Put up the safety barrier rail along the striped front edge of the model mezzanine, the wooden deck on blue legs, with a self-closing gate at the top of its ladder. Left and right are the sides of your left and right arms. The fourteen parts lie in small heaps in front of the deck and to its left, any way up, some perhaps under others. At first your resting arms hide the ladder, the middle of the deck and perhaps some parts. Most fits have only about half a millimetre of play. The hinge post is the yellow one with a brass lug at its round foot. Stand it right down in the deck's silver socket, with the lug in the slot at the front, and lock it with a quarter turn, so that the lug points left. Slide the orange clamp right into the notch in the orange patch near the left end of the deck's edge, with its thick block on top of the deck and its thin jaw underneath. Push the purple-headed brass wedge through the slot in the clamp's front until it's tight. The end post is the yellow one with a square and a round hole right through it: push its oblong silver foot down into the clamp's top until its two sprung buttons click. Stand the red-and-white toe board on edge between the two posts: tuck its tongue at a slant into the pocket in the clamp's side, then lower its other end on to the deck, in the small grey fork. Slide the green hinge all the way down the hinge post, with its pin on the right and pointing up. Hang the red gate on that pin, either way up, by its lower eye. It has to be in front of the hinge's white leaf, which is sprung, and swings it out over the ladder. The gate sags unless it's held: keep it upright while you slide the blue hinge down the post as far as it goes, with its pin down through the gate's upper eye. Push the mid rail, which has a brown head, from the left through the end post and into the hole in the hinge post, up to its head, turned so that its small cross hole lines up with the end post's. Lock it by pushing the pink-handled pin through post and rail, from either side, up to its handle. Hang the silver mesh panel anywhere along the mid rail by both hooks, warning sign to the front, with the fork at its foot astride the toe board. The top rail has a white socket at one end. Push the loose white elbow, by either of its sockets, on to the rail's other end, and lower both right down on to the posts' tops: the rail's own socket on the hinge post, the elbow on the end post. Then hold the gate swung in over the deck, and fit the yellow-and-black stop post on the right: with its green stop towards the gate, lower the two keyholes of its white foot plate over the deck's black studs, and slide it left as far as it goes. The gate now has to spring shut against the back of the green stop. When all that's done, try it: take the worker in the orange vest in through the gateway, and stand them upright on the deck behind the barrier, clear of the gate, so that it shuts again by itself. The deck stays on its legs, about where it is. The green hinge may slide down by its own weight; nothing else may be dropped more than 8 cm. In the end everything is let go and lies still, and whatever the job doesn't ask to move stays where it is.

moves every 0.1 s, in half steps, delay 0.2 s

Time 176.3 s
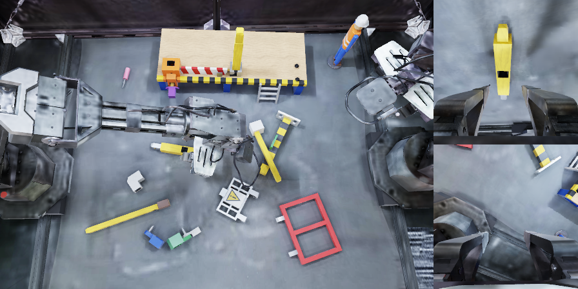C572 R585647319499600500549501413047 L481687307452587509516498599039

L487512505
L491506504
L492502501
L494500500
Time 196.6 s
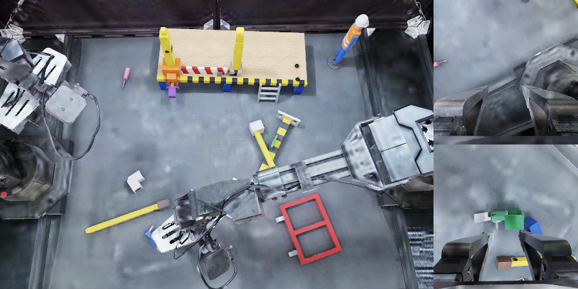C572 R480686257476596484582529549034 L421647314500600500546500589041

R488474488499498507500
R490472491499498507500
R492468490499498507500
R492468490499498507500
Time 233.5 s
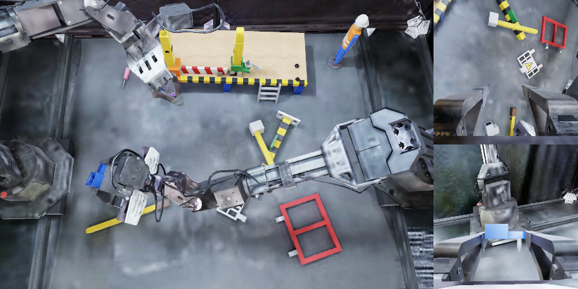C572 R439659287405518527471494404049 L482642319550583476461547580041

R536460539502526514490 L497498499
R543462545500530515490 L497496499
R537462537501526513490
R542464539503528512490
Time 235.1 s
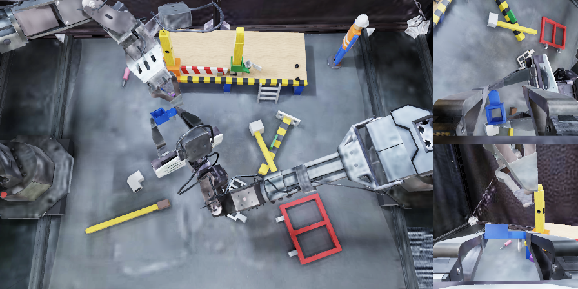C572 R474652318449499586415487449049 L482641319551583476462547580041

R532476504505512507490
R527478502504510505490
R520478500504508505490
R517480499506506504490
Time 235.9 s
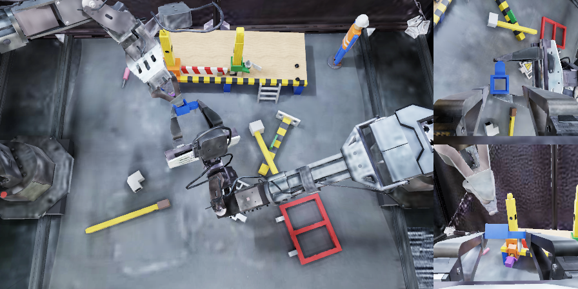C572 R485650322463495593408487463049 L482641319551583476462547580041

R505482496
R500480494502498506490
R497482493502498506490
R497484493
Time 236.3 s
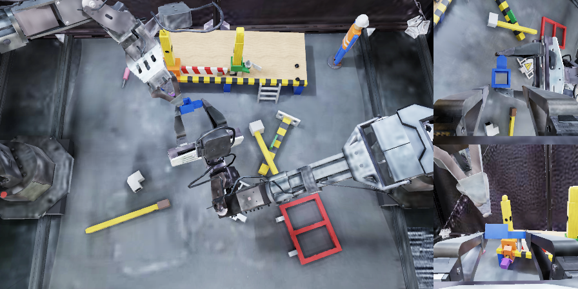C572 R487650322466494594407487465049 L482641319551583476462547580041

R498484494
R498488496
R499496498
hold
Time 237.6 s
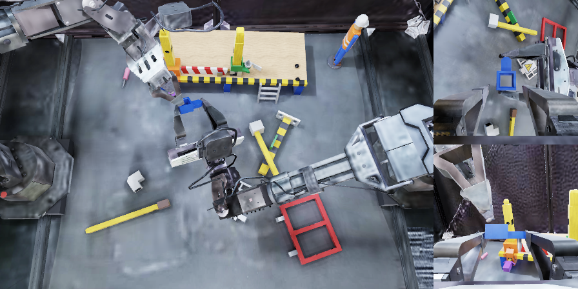C572 R487648321465493593408486464049 L482641320551583476461547580041

L511524495
L512526493
L510522492
L510522492
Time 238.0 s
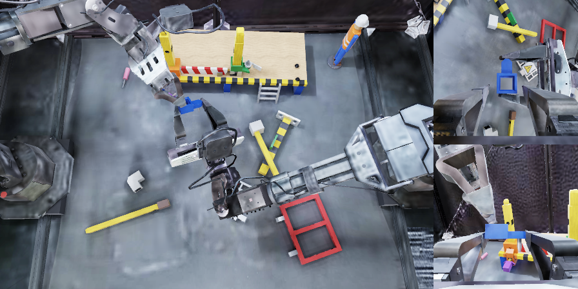C572 R487648321465493593408485464049 L483643319552582476461548579041

L510524494
L512526493
L510522492
L506518493
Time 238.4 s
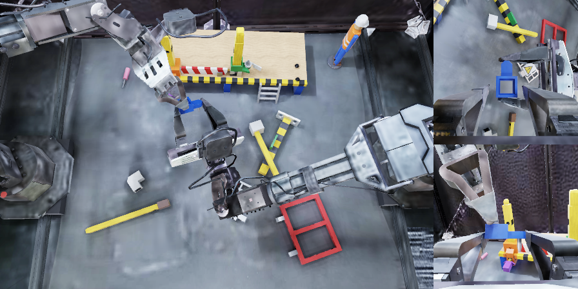C572 R487648321465493593408485464049 L485645319552582476461548579041

L504514494
L505514496
L505512496
L502512495
L503510497
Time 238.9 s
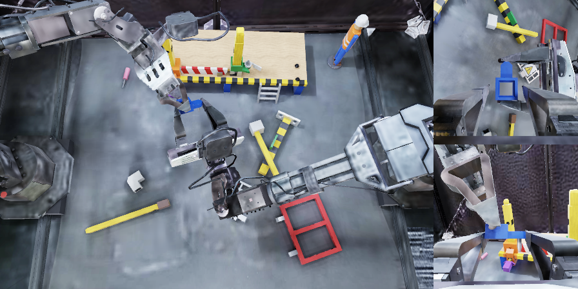C572 R487648321465493593408485464049 L485646318552582476461548579041

L502504499
hold
hold
hold
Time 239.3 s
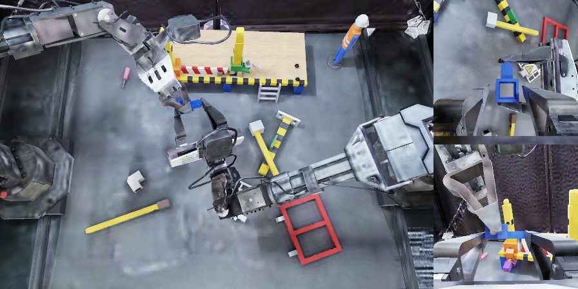C572 R487648321465493593408485464049 L486647318551582475462548579041

L500500500500500500460
L500500500500500500460
L500500500500500500472
L499502503501500502474
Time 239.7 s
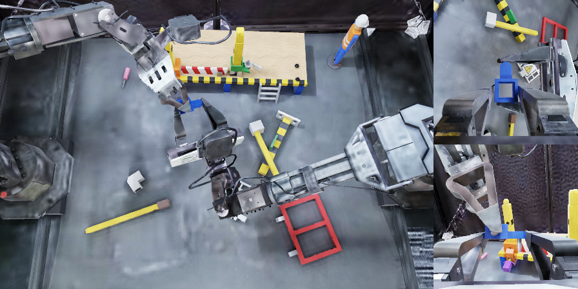C572 R487648321465493593408485464049 L486647318551582475462548579027

L499502503501500502474
L498500501500500500474
L498500501
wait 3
R500498500500500500514
R499498498500500500514
R500498500500500500513
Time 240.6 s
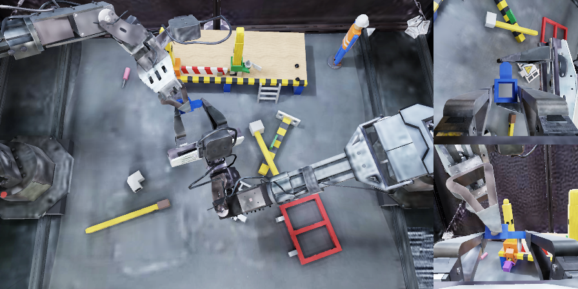C572 R487648321465493593408485464049 L486647318551582475462548579027

hold
hold
hold
hold
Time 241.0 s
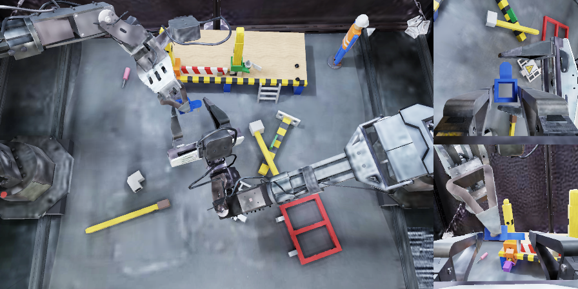C572 R487648321465493593408485464061 L486648318551582475462548579027

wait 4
R506502482 L509474507502502499490
R512504462 L514450514504504498490
R514504446499494498500 L533440532512510497490
R513504443498490496500 L544444549517514495490
R513500453498490496500 L546454552517514495490
R509498459495484493500 L546460559521516493490
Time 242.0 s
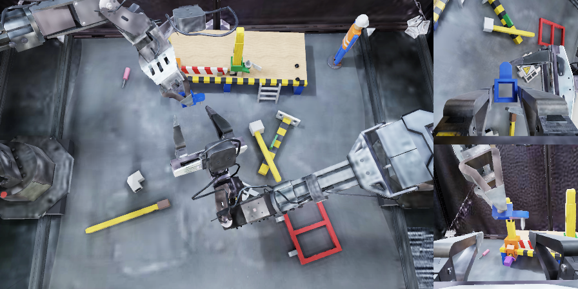C572 R488648315463493593408486463061 L488641320550583475466545582027

R506500458494476492500 L551464565523516493490
R504500457494472490500 L550468564523516493490
R505504455495470489500 L550470568524516494490
R508504451495468487500 L551470570526518494490
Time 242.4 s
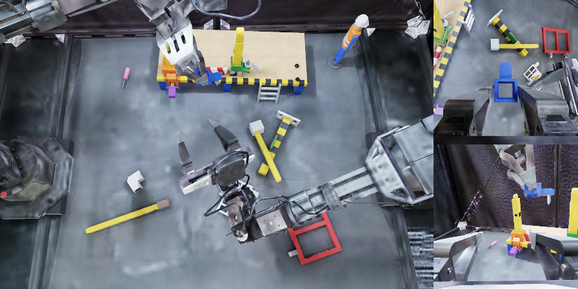C572 R490648307453497588412489453061 L496636329550584479476536590027

R508506458495472489500 L545474566524516494490
R514508455495470487500 L542476569526516496490
R517514452494468485500 L543478573526516496490
R516514456495472487500 L535478563523514497490
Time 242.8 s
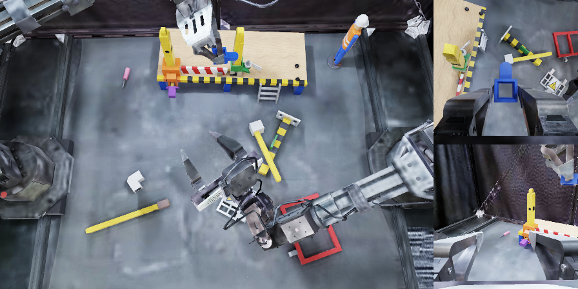C572 R491648300438503579421493439061 L504634340549586485488524596027

R523518451496468484469 L532478562522512495490
R531524444494464481469 L531480565524514496490
R543530437493460479480 L529482559522512495490
R549534436494458476500 L522484554520510496490
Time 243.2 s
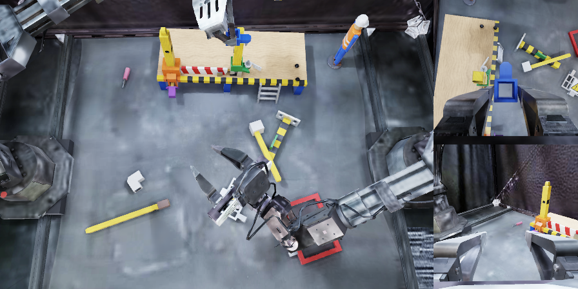C572 R494649292425511566434497425043 L511633350549587492498511599027

R556540438494458476500 L513496536514504496490
R559542443497460477500 L507504521509500496490
R544536460498472484500 L503502512505500496490
R546538466497474482500 L500496506
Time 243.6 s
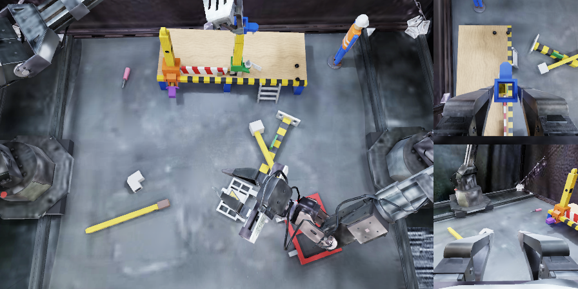C572 R502653281414523545454501411031 L514635357549587496504502600027

R554542464496472480500 L498492505
R552540468499476481500 L498492505
R556546468499476481500 L498492505
R563548469500474480500 L498492505
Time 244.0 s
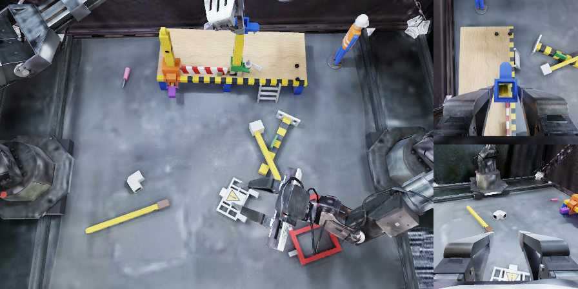C572 R511657274410532529470502405031 L515635358549587497505500600027

R562548472500474480500 L497492503
R565548473500474478500 L499492503
R570552475500474478500 L500492500
R571552477500476478500 L499494498
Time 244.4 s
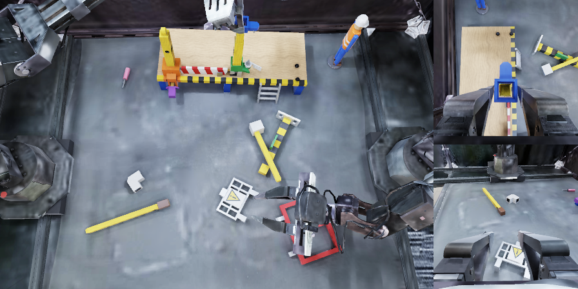C572 R520662269410541514486503401031 L515635358549587498504500600027

R574556480502476478500 L498494501
R577556483502476478500 L499494498
R579558487502474478500 L499492498
R580560490501474476500 L499492498
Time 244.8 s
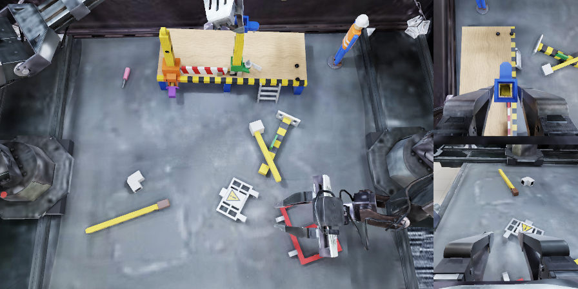C572 R532668264413550500501503400031 L515636358549587498504500600027

R581560492501476476500 L498492501
R580560495503478477500 L499494498
R559548497503484481500 L499494498
R552546500504488483500 L499494498
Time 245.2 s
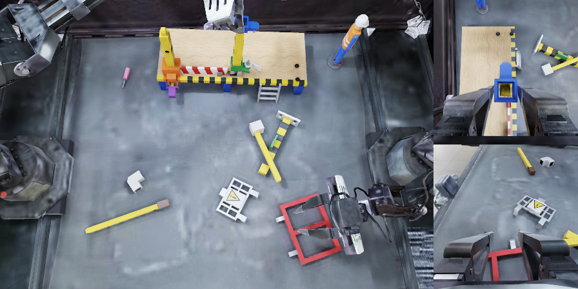C572 R545675262420558487517502402031 L515636358549587498504500600027

R547546504504490483500
R547548504504488483500
R541542505503490486500
R533536506504494488500
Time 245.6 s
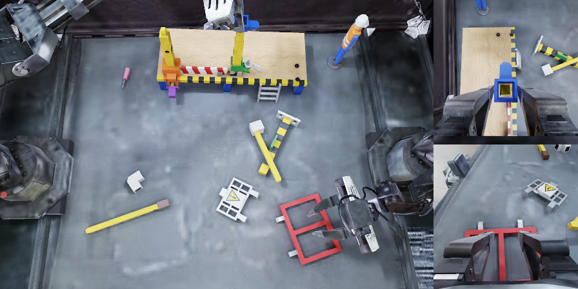C572 R553680261425563480526500403031 L514635358550587498504500600027

R519536505504496490500
R510536502505498491500
R504540505505500491500
R501540508505500491500
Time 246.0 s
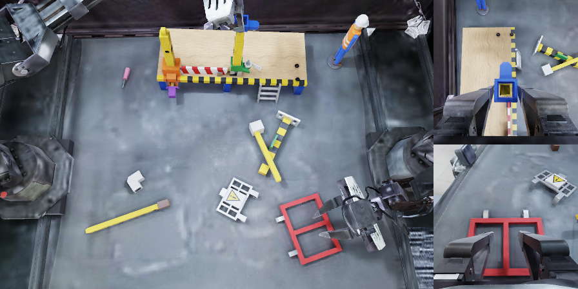C572 R557683260428565476531499405031 L514635358550587498504500600027

R499538509505500491500
R499536509505500491500
R501528508506502493500
R501522508506502493500
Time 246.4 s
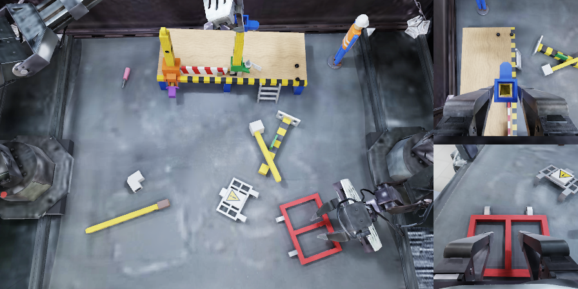C572 R556686259430567475533498405031 L514635358550587498504500600027

R501518508505504496500
R501518508504502494500
R503518507504502494500
R503518507504502494500
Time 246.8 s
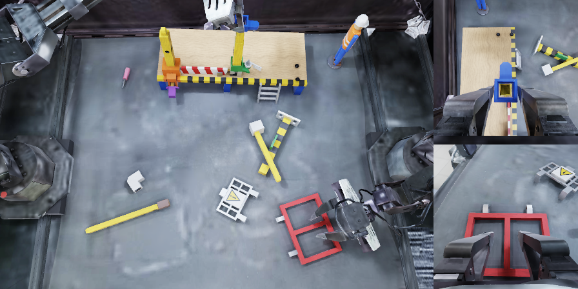C572 R556687260430567475533499406031 L514635358550587498504500600027

R500514506
R499506503
hold
hold
